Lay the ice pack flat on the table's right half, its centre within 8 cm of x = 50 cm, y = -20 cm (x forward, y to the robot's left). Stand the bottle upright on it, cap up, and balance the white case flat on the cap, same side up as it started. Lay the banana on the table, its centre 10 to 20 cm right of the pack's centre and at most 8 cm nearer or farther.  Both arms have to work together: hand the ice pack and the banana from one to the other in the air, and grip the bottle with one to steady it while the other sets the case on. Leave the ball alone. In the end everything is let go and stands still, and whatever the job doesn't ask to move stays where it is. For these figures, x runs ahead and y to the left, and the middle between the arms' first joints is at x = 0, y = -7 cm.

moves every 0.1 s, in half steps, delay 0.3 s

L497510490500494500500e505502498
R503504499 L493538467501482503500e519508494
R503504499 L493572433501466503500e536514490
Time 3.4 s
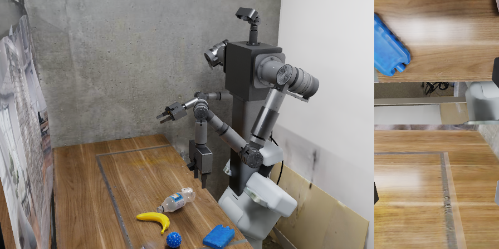C520 R457699810412538470468499595080e596673868 L516697607499600502466498594080e572674619

R503504499 L505600400499452502500e548518486
L520616377495446502500e556518482
L539618367493448502500e558518481
L556610373492454499500e553514484
L555588399492462499500e543510488
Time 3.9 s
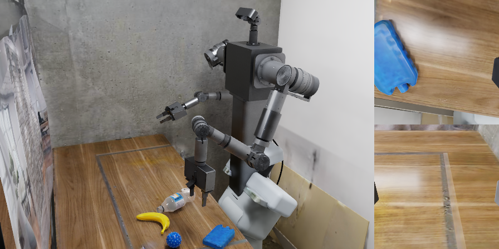C520 R457699810412538471468499595080e596673868 L514717586494600500436497577080e581677616

L539554440496478499500e528506493
L518520479499494497500e509502499
L503504497
hold
hold
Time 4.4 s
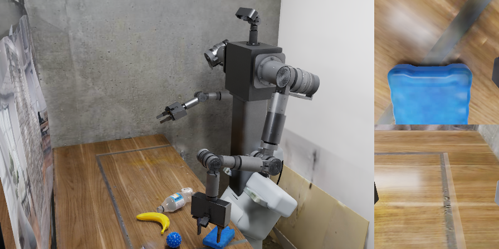C520 R457699810412538471468499595080e596673868 L524735564496600493417500556080e590679613

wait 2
L497512497499500502460
L495522492499498502460
L497526490500498500479
L495524490500498500495
L500526496
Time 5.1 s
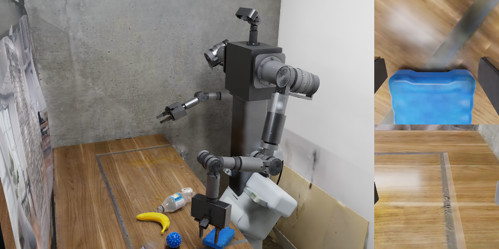C520 R457699810412538470468499595080e596673868 L523737562495600492417500556045e591680613

L500526500
L501524503
L502520505
L504518506
L505512508503502499500
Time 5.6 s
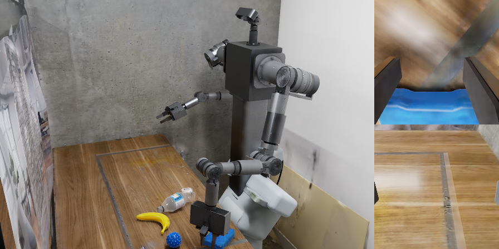C520 R457699810413538470468499595080e596673868 L523744561495600492416500555041e591680613

L506506513503504499500
L508504518500508500500
L512502526500512500500
L514502526500512500500
L514502526500512500500
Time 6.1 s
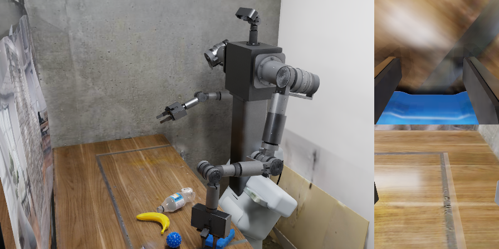C520 R457699810413538470468499595080e596673868 L524746563495600493417500556041e592681614

L512502524500510500500
L511502523500512500500
L512502526500518500500
L514504526500518500500
L513504522501514498500
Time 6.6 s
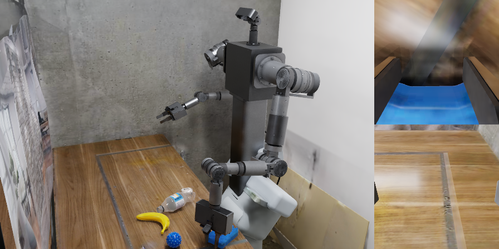C520 R457699810413538470468499595080e596673868 L527746569494600493424500565041e597683617

L515502523501516498500
L515500523500518500500
L517502523500518500500
L516502521500516500500
L518502522500514500500
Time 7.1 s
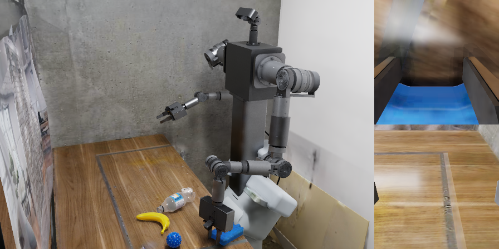C520 R457699810413538470468499595080e596673868 L529747576493600495436500577041e603685618

L519500522500516500500
L519502522500518500500
L519502518500516500500
L512502509500508500500
L506502502
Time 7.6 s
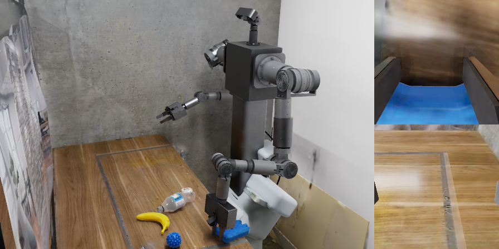C520 R457699810413538470468499595080e596673868 L534747582492600496449499586041e609687619

L494470498
L487440495
L486422493503492510500
L491416497506482519500
L494410498507478522513
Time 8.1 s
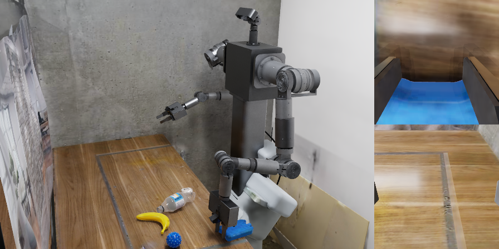C520 R457699810413538470468499595080e596673868 L536743584493600497454499589041e612687619

L496408500509480522513
L494406498508480524500
L497404497506478524500
L496404499507478522500e456500522
L494404500508480524500e344486598
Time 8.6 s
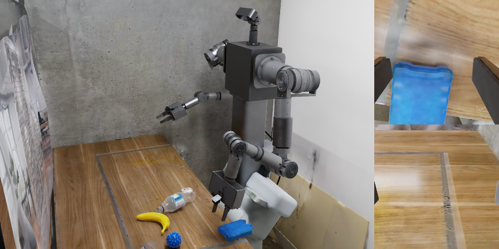C520 R457699810413538470468499595080e596673868 L534720583476597500441485580053e607686621

L489444500504488517500
L474480518509494510500
L496498505
hold
hold
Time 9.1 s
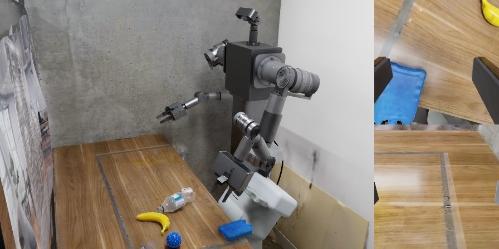C520 R457699810413538470468499595080e596673868 L533700583460592501434471569053e588685633

hold
L501504498499502502500e506502500
L504512495497504503500e524508498
L511526493497506503500e549514495
L519540494497512503500e574518491
L526550495496516505500e595520491
L533556497497516507500e617516490
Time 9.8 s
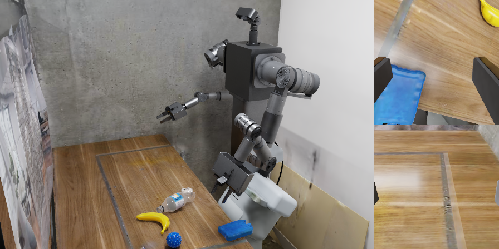C520 R457699810413538470468499595080e596673868 L533701582458591501436469570053e592686633

L543558505499516508500e632510489
L550560514501518509500e647500489
L558556522505518510500e655486485
L566550529507514511500e661470485
L570542535509512510500e659454485
